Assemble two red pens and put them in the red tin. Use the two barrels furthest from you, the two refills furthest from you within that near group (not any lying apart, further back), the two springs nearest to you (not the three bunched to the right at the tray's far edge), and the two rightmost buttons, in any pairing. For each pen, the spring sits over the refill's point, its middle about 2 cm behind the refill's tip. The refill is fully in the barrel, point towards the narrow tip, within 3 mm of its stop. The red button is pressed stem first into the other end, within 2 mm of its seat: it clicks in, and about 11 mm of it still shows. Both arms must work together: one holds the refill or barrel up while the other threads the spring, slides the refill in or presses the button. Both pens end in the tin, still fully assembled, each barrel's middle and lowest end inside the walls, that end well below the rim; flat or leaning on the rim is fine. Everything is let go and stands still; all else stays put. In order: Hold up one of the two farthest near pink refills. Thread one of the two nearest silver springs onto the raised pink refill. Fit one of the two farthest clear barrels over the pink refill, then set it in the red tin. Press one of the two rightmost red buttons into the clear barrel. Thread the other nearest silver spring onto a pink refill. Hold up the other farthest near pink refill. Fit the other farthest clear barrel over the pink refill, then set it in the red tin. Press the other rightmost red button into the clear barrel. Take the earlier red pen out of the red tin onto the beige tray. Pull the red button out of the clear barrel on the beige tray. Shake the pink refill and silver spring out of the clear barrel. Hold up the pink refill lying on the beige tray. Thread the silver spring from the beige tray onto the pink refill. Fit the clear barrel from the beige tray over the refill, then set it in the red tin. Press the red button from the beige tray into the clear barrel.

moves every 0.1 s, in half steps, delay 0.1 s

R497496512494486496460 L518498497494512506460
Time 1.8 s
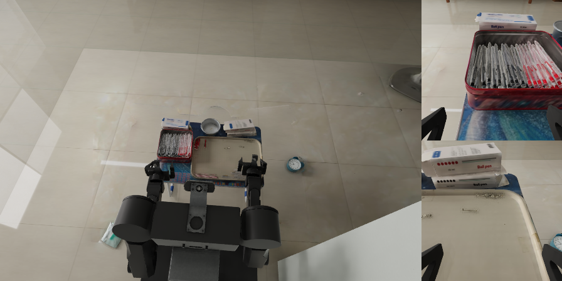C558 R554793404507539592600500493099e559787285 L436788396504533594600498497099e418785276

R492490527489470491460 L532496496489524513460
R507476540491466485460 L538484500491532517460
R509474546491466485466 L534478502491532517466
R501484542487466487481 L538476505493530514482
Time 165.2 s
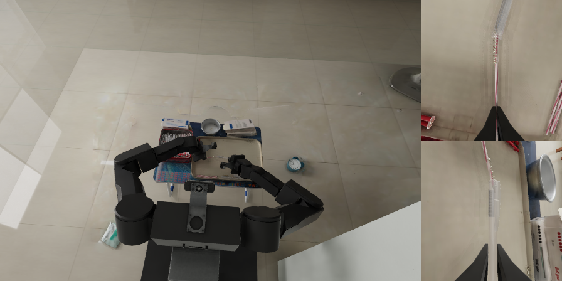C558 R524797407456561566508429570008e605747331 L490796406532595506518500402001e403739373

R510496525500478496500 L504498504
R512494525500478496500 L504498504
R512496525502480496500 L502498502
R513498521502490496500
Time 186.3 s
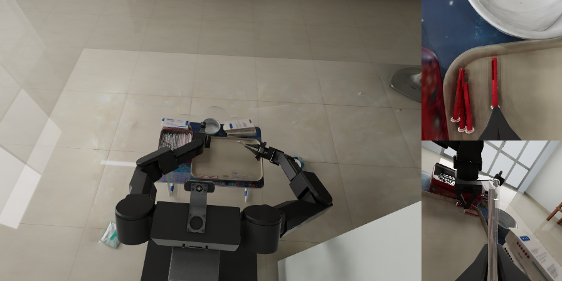C558 R544777416410504544537453580008e611737332 L487802432504594534599500487000e424748374

hold
L498506498500500500524
L496512494500500500524
L495518490500500500517
L495520492
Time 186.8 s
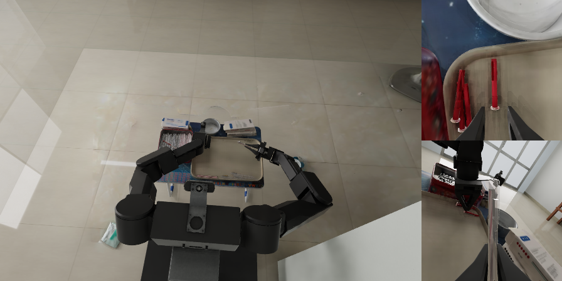C558 R544777416410504544537453580008e611737332 L487802432505593535599500487023e424748374

L493528488
L493528492
L493528492
L494524494
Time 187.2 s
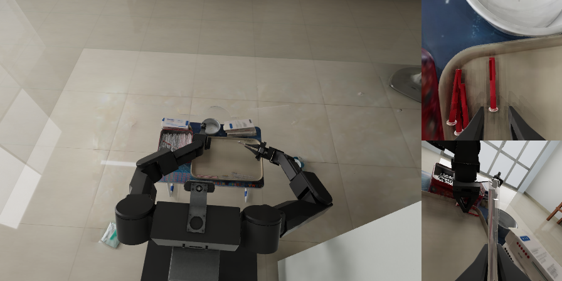C558 R544777416410504544537453580008e611737332 L487804432505593536599500486023e424749373

L495518492
L497514492
L498514494
L498514494
L498514494
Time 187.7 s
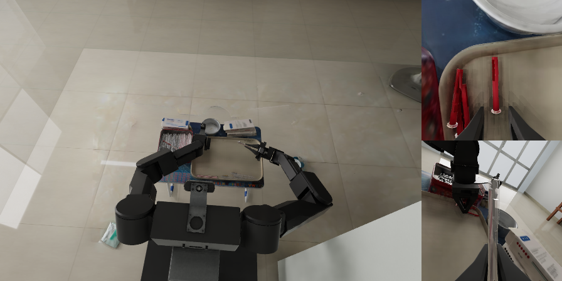C558 R544777416410504544537453580008e611737332 L487805431504593535599500487023e424750373

L498512494
L498506498
L498506498
L498506498
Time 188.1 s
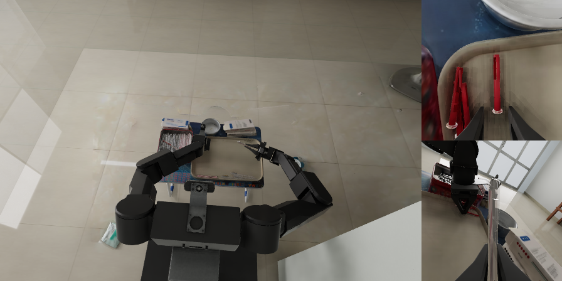C558 R544777416410504544537453580008e611737332 L486806431504594535599500487023e424750373

L498506498
L498506498
L498506498
L496506498
L496506498
L498506498
L498506498
L498506498
L496506498498500502495
L496506498498500502495
L498504498500500500490
L500504498500500500491
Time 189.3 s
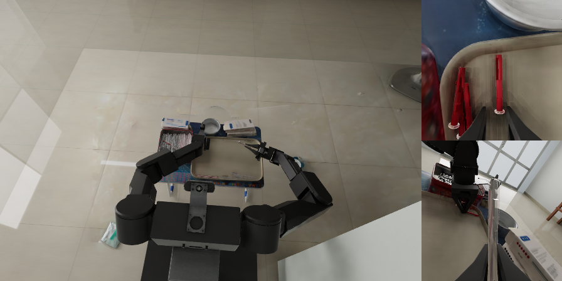C558 R544777416410504544537453580008e611737332 L486806431504594535599500488016e424750373

L502504496498500500492
L504504496498502500494
L506504494500502500495
L506504494500502500495
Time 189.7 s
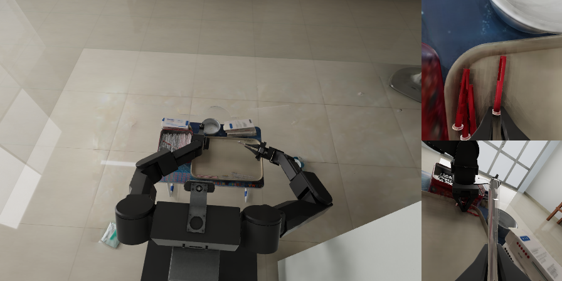C558 R544777416410504544537453580008e611737332 L485806432504594535599500489007e424750373

L506504494498502500495
L506504494498502500495
L506504494500502500505
L506504496
L506504494
L506504494
L506504494
L506504494
L506504494
L506504494
L506504494
L506504494
L506504494
L506504494
L506504494
R492510503505500484505 L508486493
R484522503508500467500 L507466491
